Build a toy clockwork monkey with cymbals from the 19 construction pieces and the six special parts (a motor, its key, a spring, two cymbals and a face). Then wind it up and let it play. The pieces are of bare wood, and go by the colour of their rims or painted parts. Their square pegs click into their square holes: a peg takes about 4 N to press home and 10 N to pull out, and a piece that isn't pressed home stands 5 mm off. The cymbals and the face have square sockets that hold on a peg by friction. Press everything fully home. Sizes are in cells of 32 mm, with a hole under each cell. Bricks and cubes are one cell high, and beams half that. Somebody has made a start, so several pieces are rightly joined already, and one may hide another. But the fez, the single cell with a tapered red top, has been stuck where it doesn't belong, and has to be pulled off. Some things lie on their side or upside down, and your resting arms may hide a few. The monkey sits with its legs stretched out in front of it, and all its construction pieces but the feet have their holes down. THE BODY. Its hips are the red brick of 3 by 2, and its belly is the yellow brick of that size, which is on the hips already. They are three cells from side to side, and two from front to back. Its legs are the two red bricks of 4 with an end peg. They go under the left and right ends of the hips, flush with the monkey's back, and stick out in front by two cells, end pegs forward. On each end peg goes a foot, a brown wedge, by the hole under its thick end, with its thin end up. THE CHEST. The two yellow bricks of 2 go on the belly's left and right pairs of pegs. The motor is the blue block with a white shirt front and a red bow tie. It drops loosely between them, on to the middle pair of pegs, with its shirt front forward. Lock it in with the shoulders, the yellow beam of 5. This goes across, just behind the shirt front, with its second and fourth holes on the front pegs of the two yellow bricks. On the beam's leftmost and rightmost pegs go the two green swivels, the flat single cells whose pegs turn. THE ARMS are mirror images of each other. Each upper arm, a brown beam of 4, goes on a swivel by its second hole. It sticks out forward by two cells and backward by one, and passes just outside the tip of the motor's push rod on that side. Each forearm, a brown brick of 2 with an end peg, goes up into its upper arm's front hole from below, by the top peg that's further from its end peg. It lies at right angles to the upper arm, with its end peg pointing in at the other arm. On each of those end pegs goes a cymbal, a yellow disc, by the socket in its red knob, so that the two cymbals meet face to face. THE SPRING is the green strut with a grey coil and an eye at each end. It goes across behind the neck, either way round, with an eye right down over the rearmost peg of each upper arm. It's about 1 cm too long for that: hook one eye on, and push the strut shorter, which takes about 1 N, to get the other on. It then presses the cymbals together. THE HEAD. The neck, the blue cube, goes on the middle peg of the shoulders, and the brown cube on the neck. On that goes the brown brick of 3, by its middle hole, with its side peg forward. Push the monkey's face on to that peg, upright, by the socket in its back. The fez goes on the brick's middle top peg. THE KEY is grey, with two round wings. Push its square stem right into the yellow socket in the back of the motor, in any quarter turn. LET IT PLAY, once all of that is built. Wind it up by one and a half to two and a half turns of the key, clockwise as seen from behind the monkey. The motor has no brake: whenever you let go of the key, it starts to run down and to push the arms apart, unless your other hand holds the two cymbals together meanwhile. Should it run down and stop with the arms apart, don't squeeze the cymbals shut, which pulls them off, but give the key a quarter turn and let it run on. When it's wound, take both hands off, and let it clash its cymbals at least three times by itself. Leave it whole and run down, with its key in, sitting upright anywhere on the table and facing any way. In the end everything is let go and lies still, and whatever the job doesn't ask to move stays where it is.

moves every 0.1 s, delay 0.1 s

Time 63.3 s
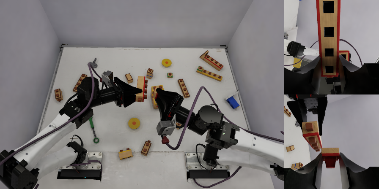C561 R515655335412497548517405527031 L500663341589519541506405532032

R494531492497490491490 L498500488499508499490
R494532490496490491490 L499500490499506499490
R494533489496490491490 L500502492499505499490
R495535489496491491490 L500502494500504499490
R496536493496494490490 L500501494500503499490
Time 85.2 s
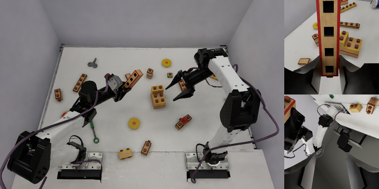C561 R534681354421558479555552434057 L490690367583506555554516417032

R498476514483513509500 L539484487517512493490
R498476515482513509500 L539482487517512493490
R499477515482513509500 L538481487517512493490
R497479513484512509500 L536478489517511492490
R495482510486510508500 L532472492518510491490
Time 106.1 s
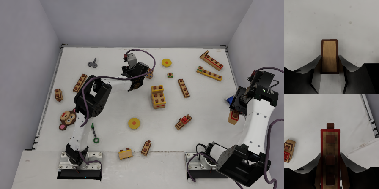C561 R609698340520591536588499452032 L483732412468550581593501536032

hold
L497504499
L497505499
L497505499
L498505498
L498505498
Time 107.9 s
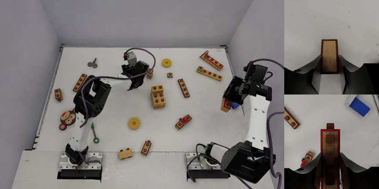C561 R601695359511582556589517459032 L483730413468549581593501537032

R471490544517495511490 L500504499
R470492541516495511490 L500503499
R467491539516494512490
R464490538516493513490
R464490534515493513490
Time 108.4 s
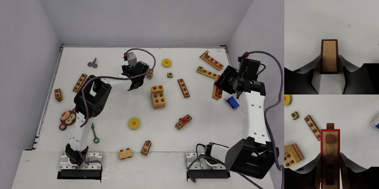C561 R591690373498570571589533469032 L483731413467549581593501537032

R462489532514492514490
R460488530514492514490
R461488527513491514490
R459487525513490514490 L501493501500501497490
R457486523512490515490 L502487502499503494490
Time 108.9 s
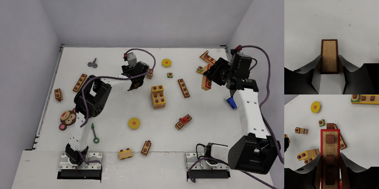C561 R580686383484559579586548482032 L483731413467549581593502537032

R459486520512490514490 L503483502499504493490
R456485517511489514490 L505471503498506489490
R455483514512488515490 L506456504498508485490
R457484512511488514490 L508447505499509483490
R455483508510487514490 L511436505501511480490
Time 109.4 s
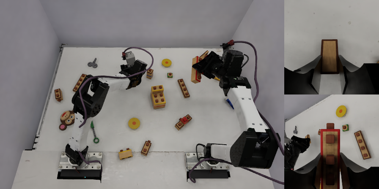C561 R564680390465544583578563500032 L482728413474556579594497533032

R454482506510486514490 L514432505501512478490
R457483504509487513490 L516437504501512479490
R457482500509486514490 L517434502501513479490
R456482497508486514490 L516432498501514479490
R459483495508486513490 L515435496501514480490
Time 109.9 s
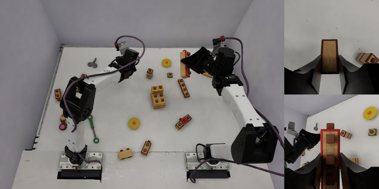C561 R549673392448530580567573516032 L483713414493561579595480524032

R457483492507485513490 L514431494502515479490
R458483490507484514490 L514428492503515479490
R460485489507485513490 L514431490503515480490
R460485485506484513490 L514428487503516480490
R460484482506484512490 L514427484504517479490
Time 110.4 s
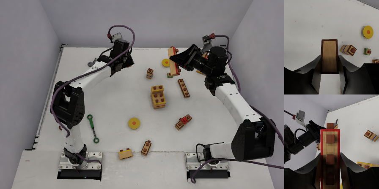C561 R536668390434518573553580529032 L484699412512561578592464514032

R463484481506484512490 L513429482504516480490
R464484478506483511490 L511428479505517480490
R465486475505483511490 L511426476505517480490
R466488475504483510490 L511428475506518481490
R467488472504483510490 L510428471506518481490
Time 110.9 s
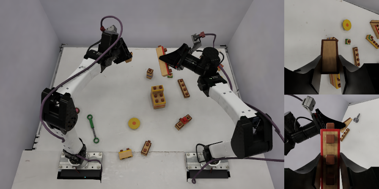C561 R521661384419503558534584543032 L485682407534557575585447502032

R468489470504483510490 L509428468507519481490
R471490470504483510490 L508430466507519482490
R472490467504483509490 L507430463508519482490
R473491466503482509490 L506431460508520482490
R475492465503483508490 L506433458508520483490
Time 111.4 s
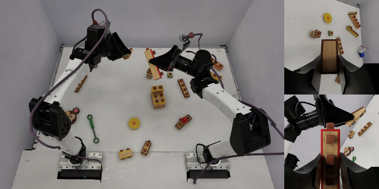C561 R511656376410493543518585550032 L484668399552549570575435490032

R477493463503482508490 L505437454508521484490
R479495462502482507490 L504440450508521484490
R480495462502482507490 L503444448508522485490
R482497461502482506490 L502449445508522485490
R483498460502482506490 L501456442507522487490
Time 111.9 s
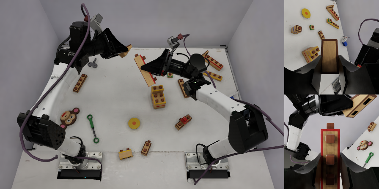C561 R501652363403483520497584554032 L483650386571533562560425473032

R485499460502482506490 L501462441506523487490
R487500460502483505490 L501463440507523488490
R489501460501483504490 L500466439507523489490
R491502462501485504490 L500468440508522489490
R495504472501489503490 L501472451507519491490
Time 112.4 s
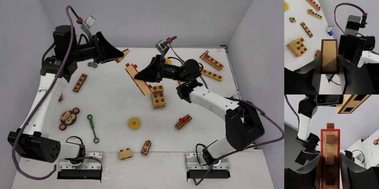C561 R495649349403477499480582554032 L481642370584522550545420460032

R496506477500491502490 L502478455507517493490
R498507481500492501490 L504480460507516494490
R497507482499493500490 L503485462506514494490
R498508484499494500490 L503484466506513495490
R499508488498496500490 L505486471506511495490
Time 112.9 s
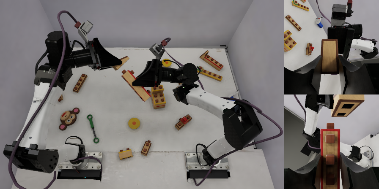C561 R493648343404475488472580553032 L481639359590517540536419454032

R500509493 L507488476506509496490
R500510496 L508493479505507497490
R499510497 L509493481505507497490
R499510497 L510492481506507497490
R499510497 L510492483506506497490
